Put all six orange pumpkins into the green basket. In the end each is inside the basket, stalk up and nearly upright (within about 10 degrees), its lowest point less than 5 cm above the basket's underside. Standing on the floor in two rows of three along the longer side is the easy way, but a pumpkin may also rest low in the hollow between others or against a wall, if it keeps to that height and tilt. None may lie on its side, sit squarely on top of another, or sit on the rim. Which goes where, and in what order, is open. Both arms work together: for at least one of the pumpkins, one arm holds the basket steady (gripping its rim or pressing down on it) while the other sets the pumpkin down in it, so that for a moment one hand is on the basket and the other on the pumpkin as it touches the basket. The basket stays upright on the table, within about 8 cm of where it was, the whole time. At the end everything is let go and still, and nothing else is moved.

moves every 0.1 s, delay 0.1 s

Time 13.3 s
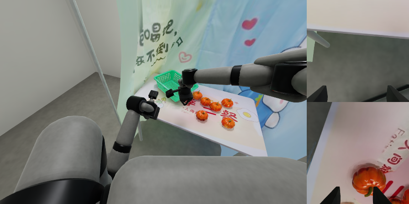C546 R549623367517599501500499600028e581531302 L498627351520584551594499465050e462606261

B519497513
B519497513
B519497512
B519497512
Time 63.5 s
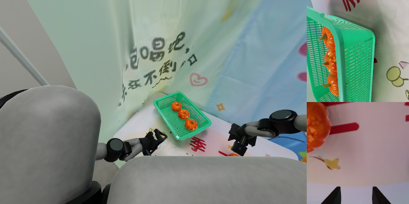C547 R604638314499600507421495561026e617520258 L511634311573558537449582473089e414553264

R520498471497497500500
R517498481
R512500485499499500500
R510501486499498501500
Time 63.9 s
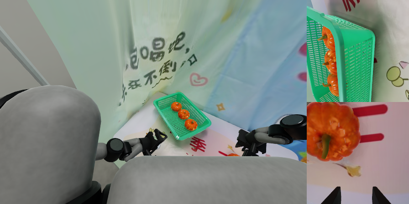C547 R610638305499600503419498559026e617517255 L511634311573558537449582473089e414553264

R511502483498499501500
R510502485498499500500
R507502488
R505501491499499500500
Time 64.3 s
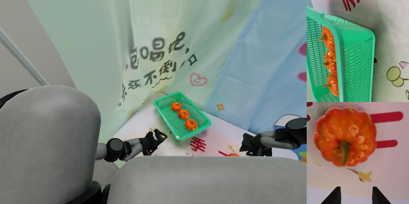C547 R613639300499600501418499557026e617517254 L511634311573558537449582473089e414553264

R504500493
R502502498
R501505499
R500507499
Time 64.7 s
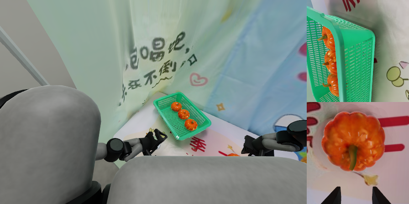C547 R615641298500600500418500557026e617517253 L511634311573558537449582473089e414553264

R498506501
R499504502
R500501502
R499500502
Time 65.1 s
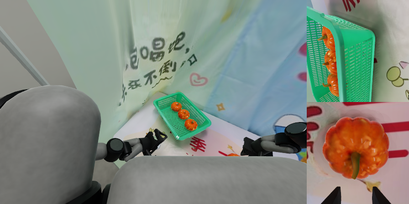C547 R615643297499600499418500557026e617519254 L511634311573558537449582473089e414553264

R500499502
R500499502
R500499502
R500499502
R500499502
hold
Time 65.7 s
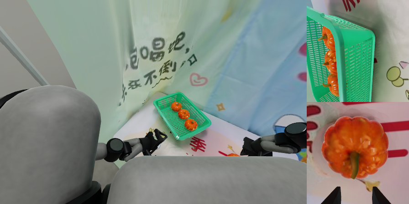C547 R615643297499600499418500557026e617519255 L511634311573558537449582473089e414553264

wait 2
R501510500500502501500
R502522499500504501500
R500527497499504500500
R496525497499503501500
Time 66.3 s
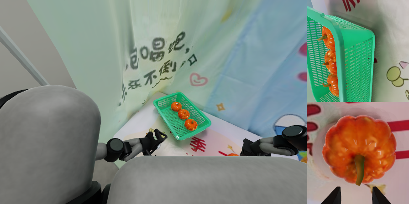C547 R616649297499600500419500559026e617522257 L511634311573558537449582473089e414553264

R497517501
R498513501
R498506501500501500473
R498502502500501500473
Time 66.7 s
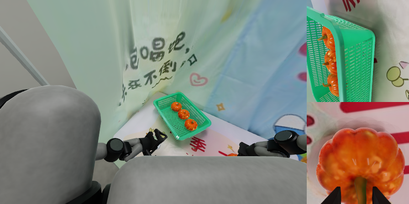C547 R615655296499600499420500560020e618527260 L511634311573558537449582473089e414553264

R499499501500501500486
R499499501500500501495
R500499501500500500495
R500499501500500500495
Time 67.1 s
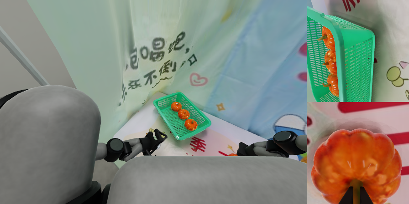C547 R615656297499600499420500560005e618527260 L511634311573558537449582473089e414553264

R498484501
R497469502
R492453508
R490447512500499499495
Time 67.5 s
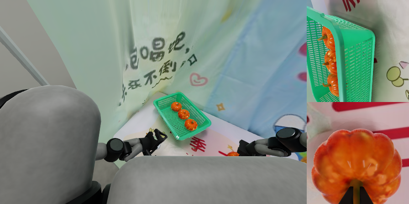C547 R613649298498600500420499560005e617523258 L511634311573558537449582473089e414553264

R477451517500497500495
R471457523501497499495
R469469523
R470478522500497500495
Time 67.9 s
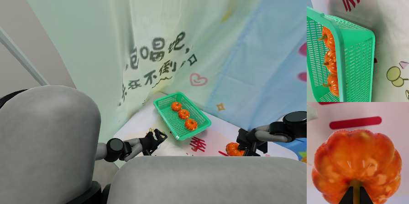C547 R604632304499600499419499559005e616514252 L511634311573558537449582473089e414553264

R472484521500497500495
R482490513
R479492514501497500495
R476493517
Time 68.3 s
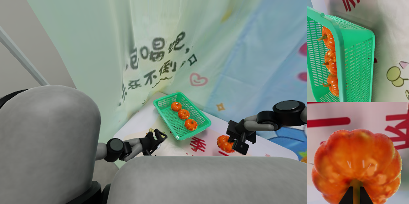C547 R594627310498600499417499556005e616514254 L511634311573558537449582473089e414553264

R468490524501497499495
R477492517
R480495515
R477497517500499500495
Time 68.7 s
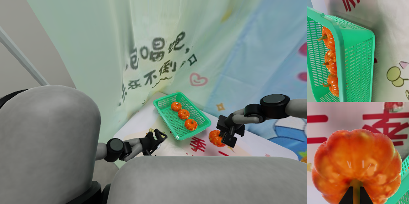C547 R584625316498600499415499553005e615516259 L511634311573558537449582473089e414553264

R468496523500497500495
R479497514
R481499513
R478499517500499499495
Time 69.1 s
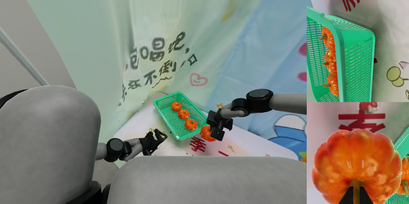C547 R575625322498600499414499551005e614520266 L511634311573558537449582473089e414553264

R468498523501497500495
R478499513e498513514
R481501512499498499495e498514513
R478503513
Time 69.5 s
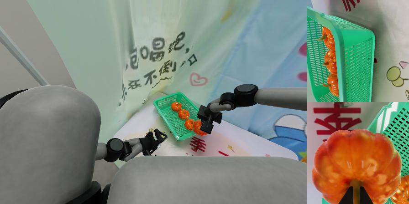C547 R565624330498600500413498549005e613524272 L511634311573558537449582473089e414553264

R467502518499497500495
R478500512
R481504512
R479509514499499499495
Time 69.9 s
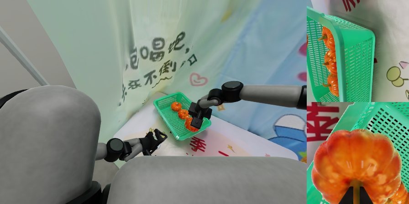C547 R556624336498600500411499546005e610530279 L511634311573558537449582473089e414553264

R469511519499497500495
R478506511
R488516505
R495526504500499499495
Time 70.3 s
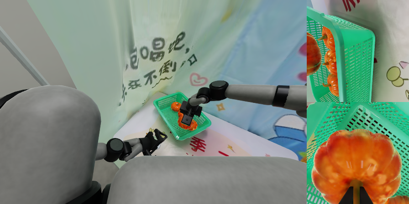C547 R547628341498600499410498545005e605536286 L511634311573558537449582473089e414553264

R494530504500498499495
R491522502
R494516502
R498514502
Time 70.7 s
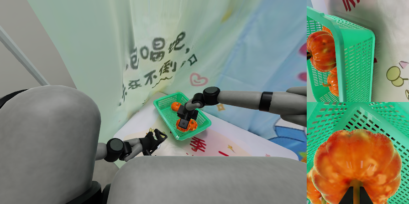C547 R545638342500600499410500543005e602542289 L511634311573558537449582473089e414553264

R500513501
R499510501
R498508501
R499507501
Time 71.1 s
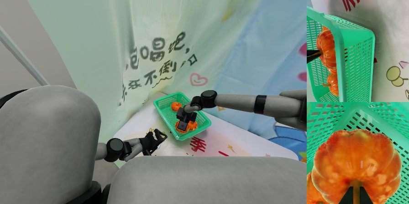C547 R545642342500600499410500543005e601545290 L511634311573558537449582473089e414553264

R500507501
R500507501500499501495
R499505501
R499502501
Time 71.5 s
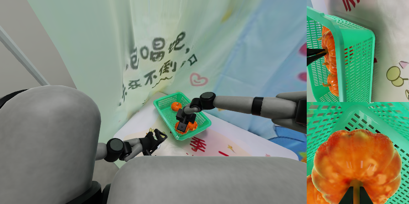C547 R545645343499600499410500544005e600547290 L511634311573558537449582473089e414553264

hold
hold
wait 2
R499509500
R498519499
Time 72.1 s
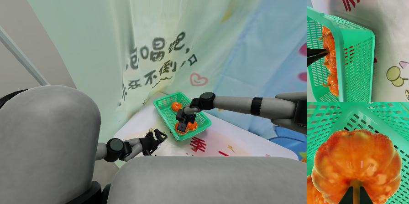C547 R545646343499600499410499543005e600548290 L511634311573558537449582473089e414553264

R498521496
R498517496
R499511499
R499508499
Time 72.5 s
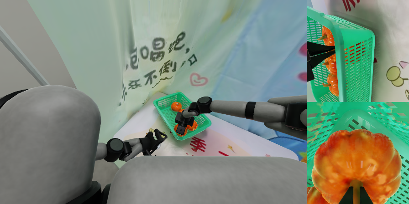C547 R545653343499600499410499543005e598552291 L511634311573558537449582473089e414553264

R499503500500500500524
R499500500500500500524
R500500500500500500519
hold
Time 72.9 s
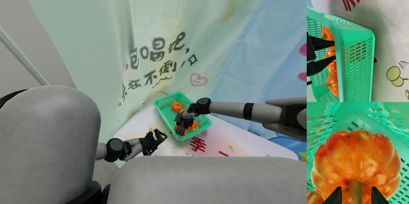C547 R545655342499600499410499543026e598553291 L511634311573558537449582473089e414553264

hold
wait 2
R500485500
R500469500
R506458490500497499500
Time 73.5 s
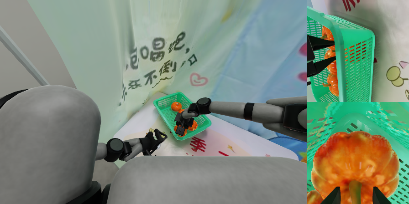C547 R544652342498600499409499542027e599551290 L511634311573558537449582473089e414553264

R516456481501495498500
R522472470500496498500
R524487467499497498500
R522493466500497499500
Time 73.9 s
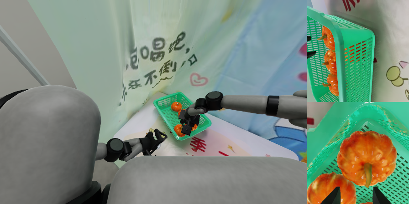C547 R548639334498600500407498537027e606540285 L511634311573558537449582473089e414553264

R514495479
R514494481501498499500
R515495475501497499500
R519495466500497499500
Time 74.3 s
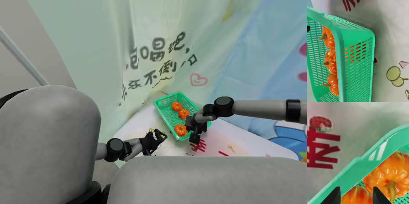C547 R553638324498600500406498533027e610535279 L511634311573558537449582473089e414553264

R515498479
R513496482500498499500
R513496474501496500500
R518497465500496500500
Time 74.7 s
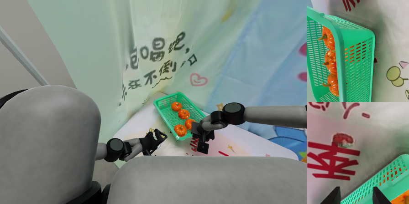C547 R558637314499600500404499529027e613530272 L511634311573558537449582473089e414553264

R514498477
R513496481500498499500
R513496474501497500500
R518498464500497500500
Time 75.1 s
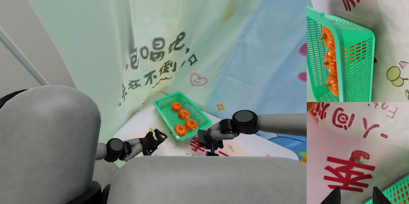C547 R563637304499600500403499525027e615526265 L511634311573558537449582473089e414553264

R513499477
R511498481500498500500
R512498475501496500500
R517499466500496499500
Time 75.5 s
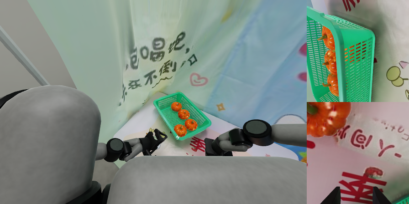C547 R568638294498600500402499521027e616521259 L511634311573558537449582473089e414553264

R512499477
R509500485500499500500
R507502484500498501500
R508503481
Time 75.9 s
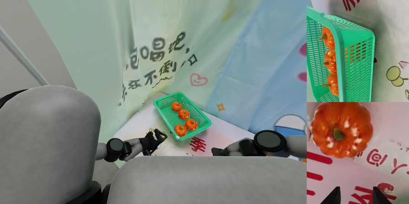C547 R573638285499600500402499517027e616518253 L511634311573558537449582473089e414553264

R507502484500499500500
R506502488
R505502489500499500500
R503501494
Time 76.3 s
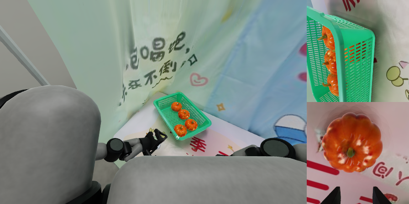C547 R576640279498600500401498514027e616517250 L511634311573558537449582473089e414553264

R501503497
R501505498
R501507497
R499507498
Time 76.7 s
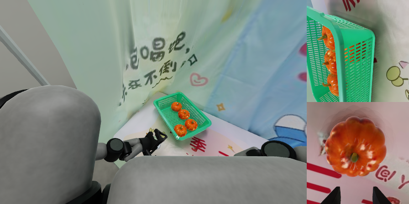C547 R576641278499600500401499514027e616517250 L511634311573558537449582473089e414553264

R499506498
R499503499
hold
hold
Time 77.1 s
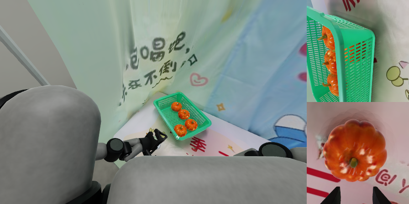C547 R576643278498600500401499514027e617519252 L511634311573558537449582473089e414553264

hold
R501511498
R502523496
R501526495
R498523497
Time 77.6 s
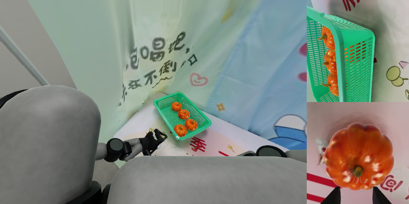C547 R577649277499600500401499515027e617523255 L511634311573558537449582473089e414553264

R498516499
R499512501
R499505502500501500472
R499502502500501499472
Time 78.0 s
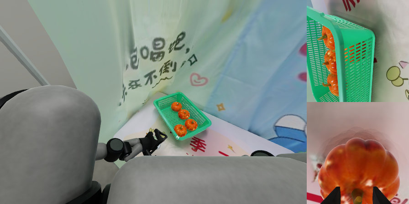C547 R577655276498600499401499514021e617528258 L511634311573558537449582473089e414553264

R500499501500500499485
hold
hold
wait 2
R500484503
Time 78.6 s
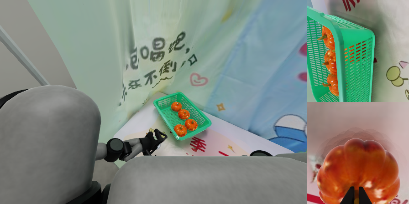C547 R577655276499600499401499514003e617528258 L511634311573558537449582473089e414553264

R499468504
R495453514
R495448521500502499497
R487452533
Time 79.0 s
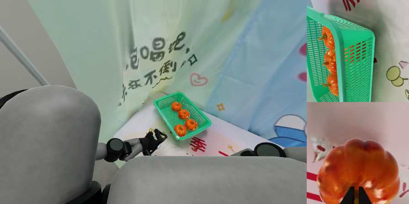C547 R575643279499600498401499515003e617521254 L511634311573558537449582473089e414553264

R484459544
R482472540502501500497
R480481532
R483486530
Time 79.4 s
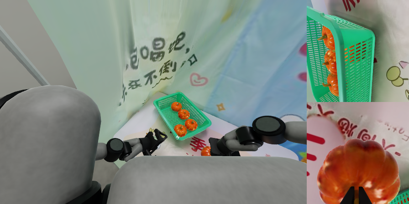C547 R569630294499600500402499518003e616516254 L511634311573558537449582473089e414553264

R489490521
R490493522
R488494525499501500497
R483492535
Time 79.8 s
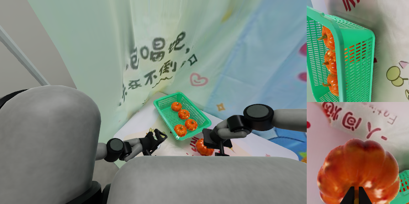C547 R563626303499600499402499518003e615518260 L511634311573558537449582473089e414553264

R487495521
R488497519
R487497526
R483497535500501500497
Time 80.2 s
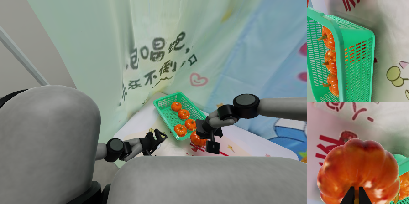C547 R558625314499600500402499519003e614522268 L511634311573558537449582473089e414553264

R486498520
R486501518
R486501525
R482501533
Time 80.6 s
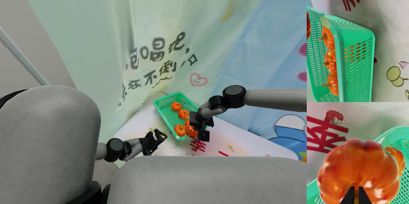C547 R553624325500600500402500520003e611526276 L511634311573558537449582473089e414553264

R485500519
R487503518499500501497
R487505524
R483505533
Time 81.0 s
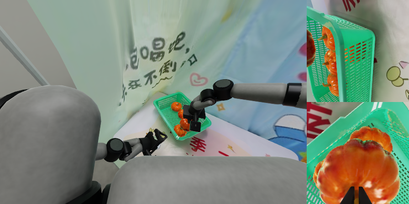C547 R548625336499600500402499521003e606531284 L511634311573558537449582473089e414553264

R484503518
R485506517499500500497
R487510523
R483512531
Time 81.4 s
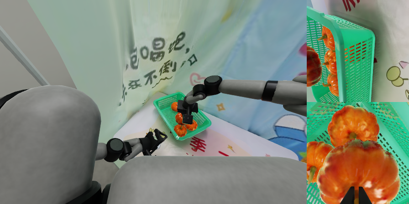C547 R543626344500600500402500521003e601536290 L511634311573558537449582473089e414553264

R485508517
R487514514500500501497
R490520517
R490523519
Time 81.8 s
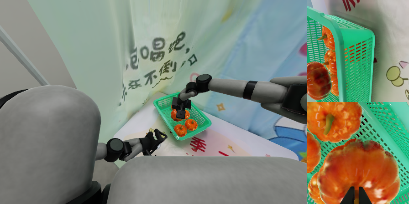C547 R538632355500600500403500523003e593543297 L511634311573558537449582473089e414553264

R487518513
R489515508
R494514504
R497513501
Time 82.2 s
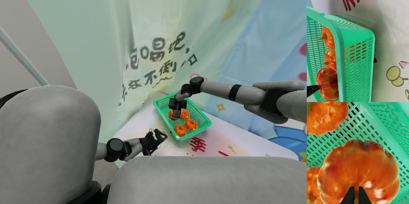C547 R535639360500600500403500523003e586549301 L511634311573558537449582473089e414553264

R498511501
R498508502500500501497
R497507502
R497507501
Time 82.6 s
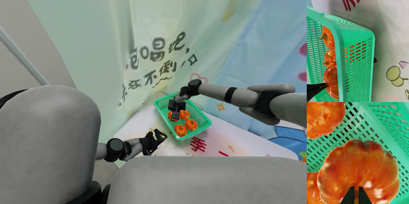C547 R535643361500600500403500523003e584552302 L511634311573558537449582473089e414553264

R498507501
R498507501
R499504500
R498501499
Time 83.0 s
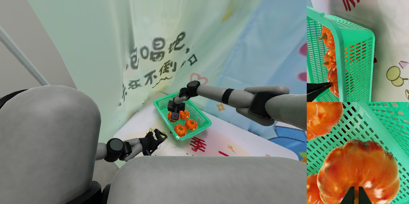C547 R534646362500600500403500523003e582554302 L511634311573558537449582473089e414553264

hold
hold
R499509499
R499519497
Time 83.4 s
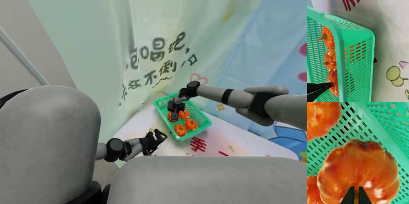C547 R534646362500600500403500523003e582554302 L511634311573558537449582473089e414553264

R499521496
R498518496
R498510500
R498507500
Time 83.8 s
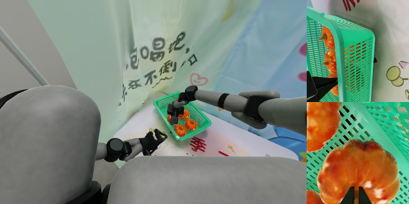C547 R534653361500600500403500523003e580558302 L511634311573558537449582473089e414553264

R499503500500500500525
R499502499499500500525
R500502499499500500520
hold
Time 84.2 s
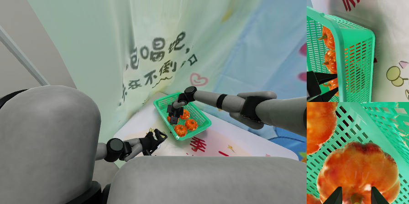C547 R534655361499600500403500523025e579559302 L511634311573558537449582473089e414553264

hold
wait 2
R500484500
R500469500
R510459492499500500500
